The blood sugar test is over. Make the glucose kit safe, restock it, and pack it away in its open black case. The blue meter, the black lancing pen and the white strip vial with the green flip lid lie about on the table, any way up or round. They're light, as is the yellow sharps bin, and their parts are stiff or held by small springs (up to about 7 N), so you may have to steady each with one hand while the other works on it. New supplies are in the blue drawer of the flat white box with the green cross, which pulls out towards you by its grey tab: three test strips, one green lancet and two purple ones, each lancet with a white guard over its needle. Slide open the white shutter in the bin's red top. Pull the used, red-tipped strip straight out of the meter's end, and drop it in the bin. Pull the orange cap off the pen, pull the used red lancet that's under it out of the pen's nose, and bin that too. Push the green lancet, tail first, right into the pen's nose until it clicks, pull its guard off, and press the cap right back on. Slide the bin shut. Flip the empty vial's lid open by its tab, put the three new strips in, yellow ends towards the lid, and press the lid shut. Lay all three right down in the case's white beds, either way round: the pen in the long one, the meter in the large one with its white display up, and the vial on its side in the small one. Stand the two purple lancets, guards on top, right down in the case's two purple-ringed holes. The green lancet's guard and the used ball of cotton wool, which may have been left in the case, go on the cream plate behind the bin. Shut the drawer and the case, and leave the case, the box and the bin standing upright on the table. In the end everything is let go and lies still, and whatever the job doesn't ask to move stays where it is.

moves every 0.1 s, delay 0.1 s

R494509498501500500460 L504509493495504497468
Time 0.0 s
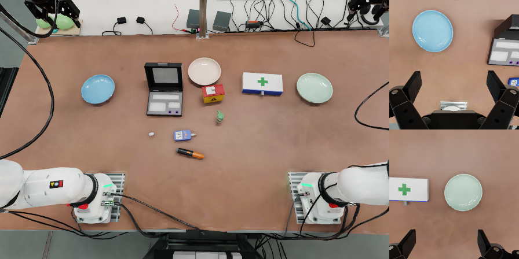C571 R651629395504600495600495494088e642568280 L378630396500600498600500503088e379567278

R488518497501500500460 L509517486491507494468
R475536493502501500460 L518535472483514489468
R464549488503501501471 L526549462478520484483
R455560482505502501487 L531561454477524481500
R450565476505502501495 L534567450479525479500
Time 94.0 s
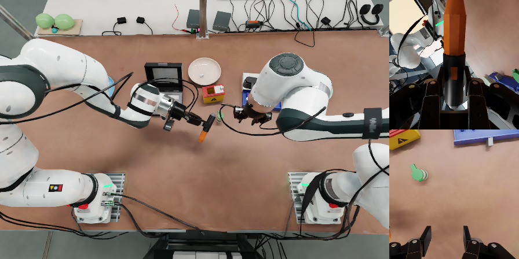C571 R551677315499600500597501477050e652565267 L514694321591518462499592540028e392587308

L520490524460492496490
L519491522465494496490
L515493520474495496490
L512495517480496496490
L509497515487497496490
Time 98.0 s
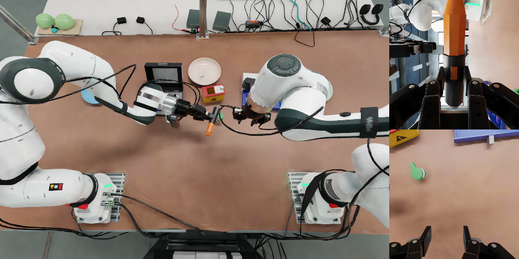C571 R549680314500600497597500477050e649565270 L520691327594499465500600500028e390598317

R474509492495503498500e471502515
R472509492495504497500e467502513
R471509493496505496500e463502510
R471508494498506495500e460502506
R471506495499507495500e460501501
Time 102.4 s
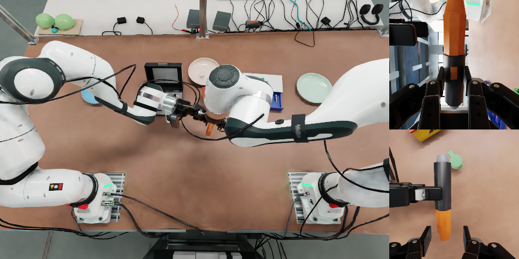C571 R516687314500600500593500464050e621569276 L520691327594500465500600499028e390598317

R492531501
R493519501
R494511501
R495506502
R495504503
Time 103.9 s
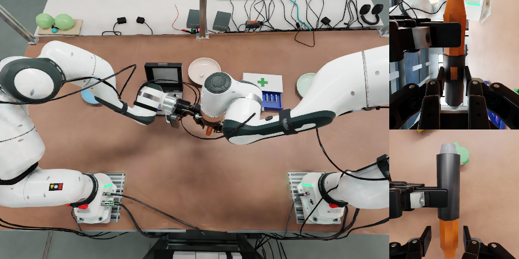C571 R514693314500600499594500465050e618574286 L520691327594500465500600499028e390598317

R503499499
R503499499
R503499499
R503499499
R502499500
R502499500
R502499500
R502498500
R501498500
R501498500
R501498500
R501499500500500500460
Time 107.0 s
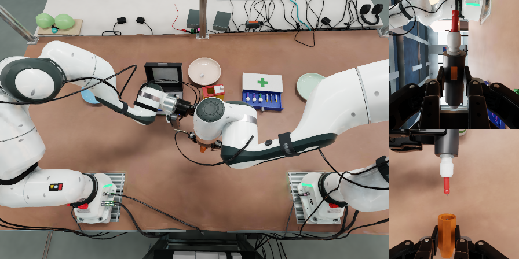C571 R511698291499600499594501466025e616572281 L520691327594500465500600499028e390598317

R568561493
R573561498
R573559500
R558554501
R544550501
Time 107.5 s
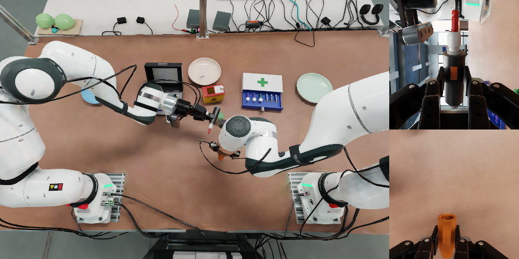C571 R537720291500600499594500465025e618571280 L520691327594500465500600499028e390598317

R524543499
R507539495
R497535491
R492534490
R491526492
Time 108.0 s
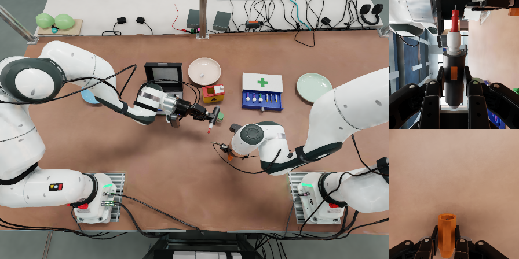C571 R543731291499600502594501465025e616574284 L520691327594500465500600499028e390598318

R490519494
R490514496
R491511497
R492511497
R494510496
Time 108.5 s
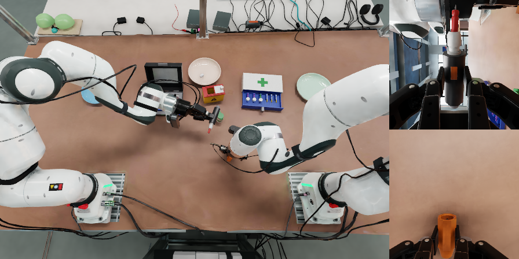C571 R542733291499600501594501465025e614576287 L520691327594500465500600499028e390598318

R496509496
R498506498
R500502500
R502500501
R504500500
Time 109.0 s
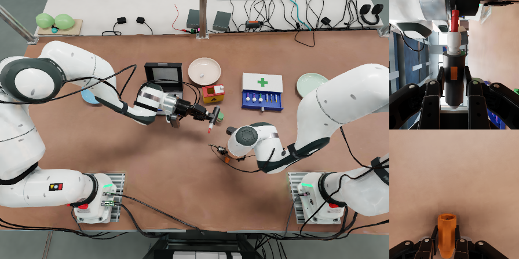C571 R540735290499600499594501465025e612578289 L520691327594500465500600499028e390598318

R504500500
R504500500501500499519 L499500500495499502490
R504500500501500499519 L499500500490497504490
R504500500501500499519 L500500500480494507490
R502500500500500499511 L500500500472491510490
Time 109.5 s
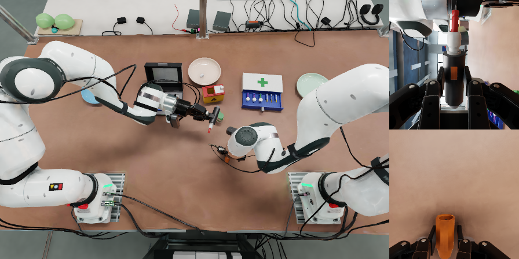C571 R541735290500600500594500465044e612578289 L520691327594499467498600492028e390598318

L500500500464489512490
R499498500 L499500499460488512490
R498487500 L498500499460488511490
R498477500 L496500499461489510490
R495457504500499501490 L496500500466491509490
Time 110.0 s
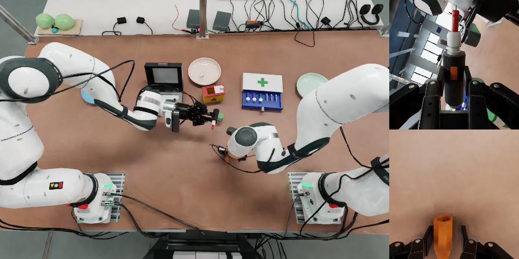C571 R540734289500600498593500464043e615576286 L521691328598498481491582443028e388597318

R494439510501498500490 L495499500471492507490
R489424522503494500491 L496499501478494506490
R487418531504492499500 L496499500484495505490
R483418535505490499500 L496500500490496504490
R480419536505489499500 L496500500494497503490
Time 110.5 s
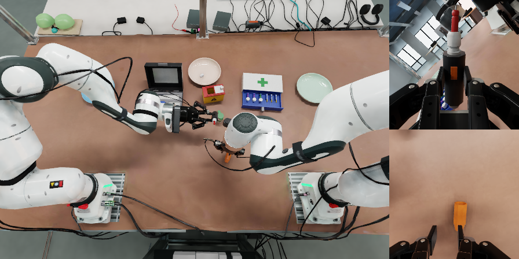C571 R532708296499600497595500470034e621569274 L521691328599498488492566425028e386597317

R478421534504489499500 L496500499496498503490
R476421533503489499500 L497500500497499503490
R475425529502490499500 L497500500498499502490
R474429526500490500500 L497499500
R477440520498492501500 L497498499
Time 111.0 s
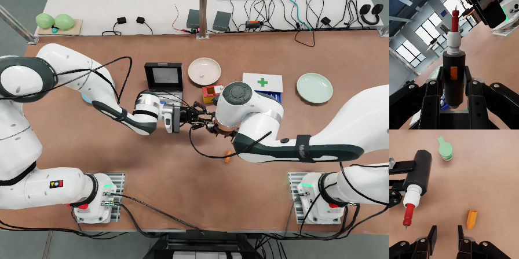C571 R523682308501600502598499481034e623565262 L520691328599499489492564423028e386596317

R480449517498492502500 L497498499
R485463512498493502500 L498498499
R488473508497494501500
R492484504497495501500
R495490502497496501500
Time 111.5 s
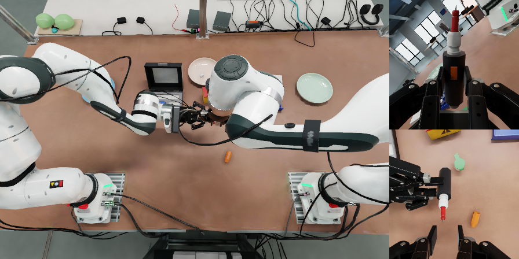C571 R519670312501600502599499484034e623565262 L520691328599500489491564424028e386595316

R496495501497496501500
R497497501498496501500 L501502501
R497496501498496501500 L501502501
R497496501498496501500 L501502501
R497496501498497501500 L501501500
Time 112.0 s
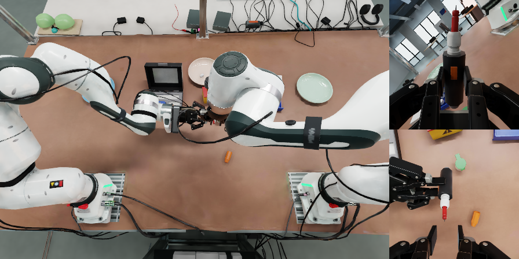C571 R519670312501600501599500487034e623566263 L519691328599500489491564424028e386594316

R497498500 L502501500
R498499499 L502501500
R499500498 L502501500
R500500498 L502501500
L502501500
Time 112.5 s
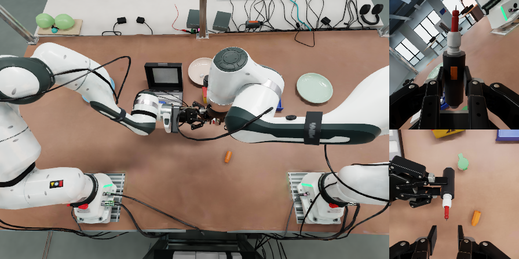C571 R518669312500600500599500488034e623566265 L519691328599500489491564424028e386594316

L502501500
L502500500
hold
hold
L501500502
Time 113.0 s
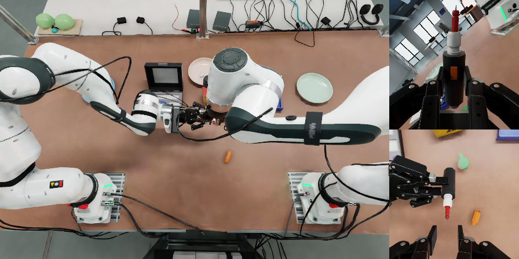C571 R518669312500600500599500488034e623566265 L520691328599501489491564424028e387594316

L501500502
L501500502
hold
hold
hold
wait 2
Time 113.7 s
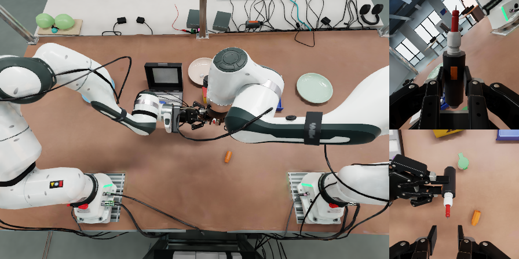C571 R518669312500600500599500488034e623566266 L520691328599500489492564423028e387595316

hold
R500509502
R500517505
R500525508
R498532511
R495532511
R492531507
R491524504
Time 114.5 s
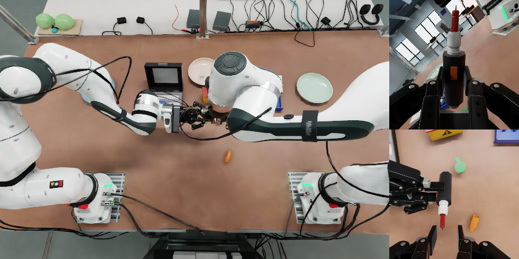C571 R520676316501600500599499487034e624567269 L520691328599500489492564423028e387595316

R491518501
R491513500
R492510500
R492509501
R493509502
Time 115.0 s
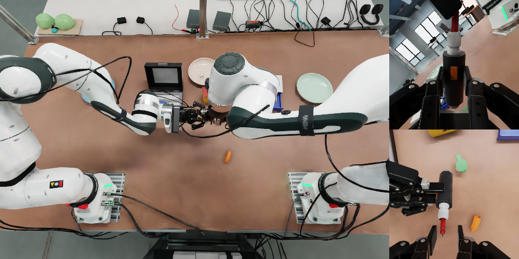C571 R520677315501600499599499487034e624568274 L520691328599500489492564424028e387595316

R494509501
R496507501
R498505501
R499502501
hold
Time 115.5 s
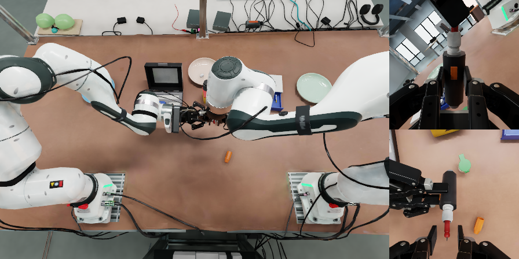C571 R518680316500600499599500488034e623569276 L520691328599500489492564424028e387595316

R500497501
R500496501
R500496501
R500496501
R501497501
R502498501
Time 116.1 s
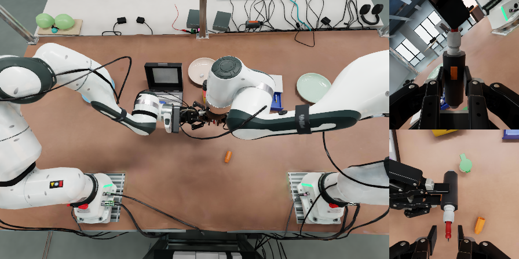C571 R517680316499600499599501488034e623569277 L520691328599500489492564424028e387595316

R502498500
R503499500
R503499500
R503499500
R503499500
R503499500
R502499500
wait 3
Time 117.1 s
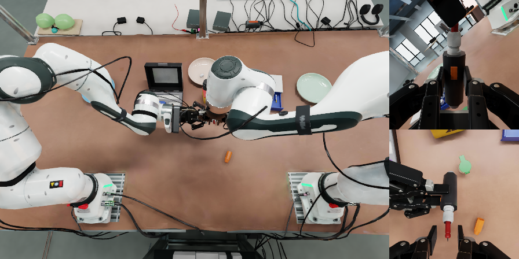C571 R518679316500600500599500488034e623569276 L520691328599500489492564424028e387595316

hold
hold
R500501499500500500466
R500501499500500500466
R500501499500500500467
R500501499500500500483
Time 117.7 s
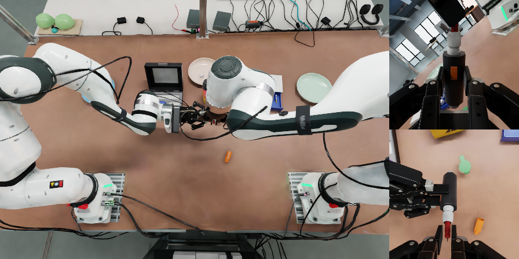C571 R518679316500600500599500488008e623568276 L520691328599500489492564424028e387595316

R500501499500500500492
R500501499500500500492
R500501499500500500492
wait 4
R499493493
R499485487
R498476480
R497469475 L500501502
R496463470 L499504504
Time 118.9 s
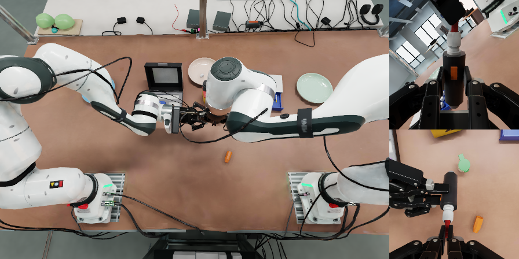C571 R518676312500600500599500487008e623567270 L520690327599499488491564424028e387595316

R496460469 L499502504
R499457478498497505492 L501500503
R500455487496496509492 L502499502
R507462517491492520492 L502498501
R513471542487489530492 L502498501
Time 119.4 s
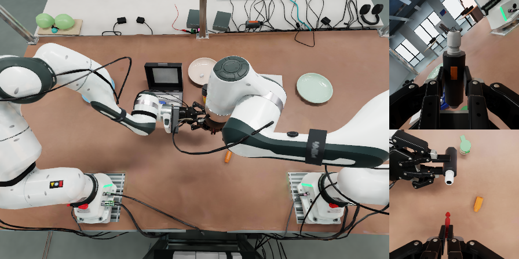C571 R516664302494600494599505489008e623565254 L519692328599500488491564424028e386595316

R518485567483487536492 L502498500
R517498582481486538492 L502498500
R510515586482487531492
R500529585482488524492
R486541580485491514492
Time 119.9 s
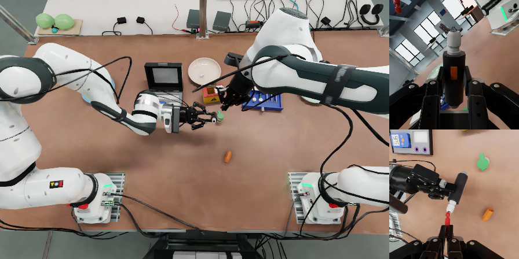C571 R528664331463589473592538499008e626567264 L520691328599500489491564424028e387595316

R478548581489492507492
R474556580494494497492
R473562578497498489492
R471566570500501482492
R472567562501502478492
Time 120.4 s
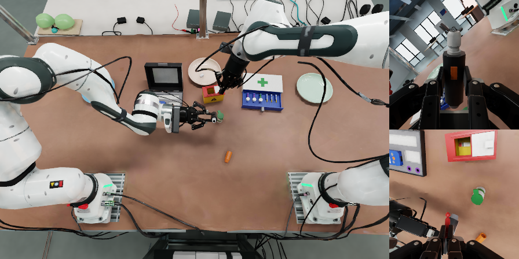C571 R525684358475592469596528503008e622581297 L520691328599500489491564424028e387595316

R476560553502503477492
R481554547503504477492
R486544538502504482492
R491536530502503486492
R495526521500502491492
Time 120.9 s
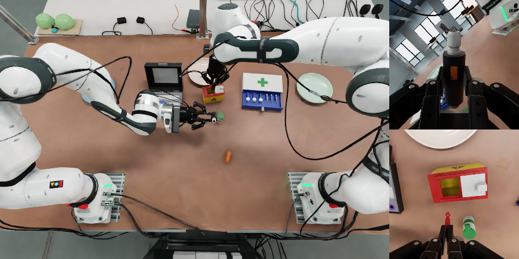C571 R519698370496597475600504499008e610597310 L520691328599500489491564424028e387595316

R498519515499501495492
R500515510499500497492
R501514507
R502514505
R502515503
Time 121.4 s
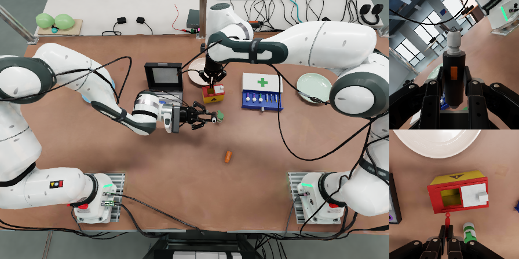C571 R519699372498597475600502498008e606602312 L520691328599500489491564424028e387595316

R500515503
R499512503
R498506502
hold
R500497500
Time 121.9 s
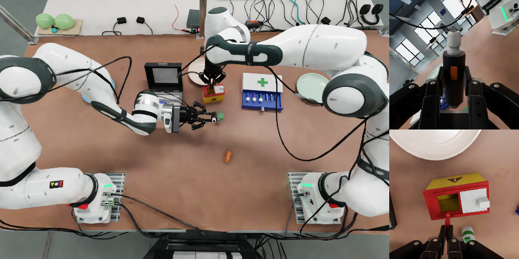C571 R518704373500596474600500499008e605605313 L520691328599500489491564424028e387595316

R501496500
R502497499
R502498498
R502498498
R502498498
R502498498
R502498498
R502498498
R502499498
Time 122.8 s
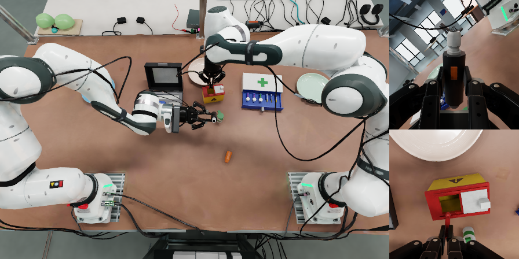C571 R518703374500597474600500499008e604606313 L520691328599500489491564424028e387595316

R502500498
R502501498
R502501498
hold
hold
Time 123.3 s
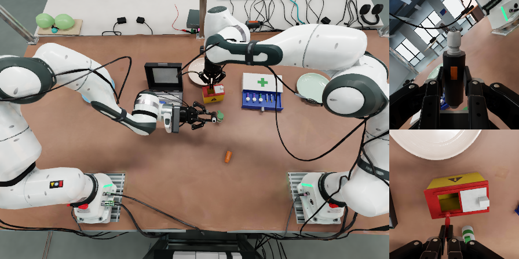C571 R519702373500596474600499499008e605605313 L520691328599500489491564424028e387595316

hold
hold
hold
R499500501
R498500501
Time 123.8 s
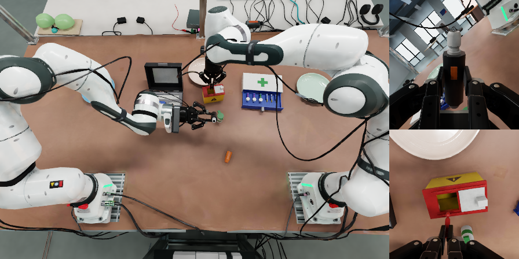C571 R519702373500597474600500499008e605605313 L520691328599500489491564424028e387595316

hold
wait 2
R499508499 L500500500505501500490
R500516499 L500500500510503499490
R500522499 L500500499520506497490
R500526500 L500501498529509496490
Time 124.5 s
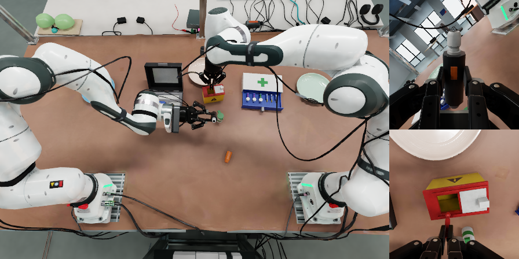C571 R519705372500597474600500499008e605605313 L519691328599501487490571430028e387595316

R500525502 L501501499536511493490
R499523503 L503501500540512491490
R499517504 L505501499540513489490
R499512504 L506502498538513489490
R499508505 L507502498533511489490
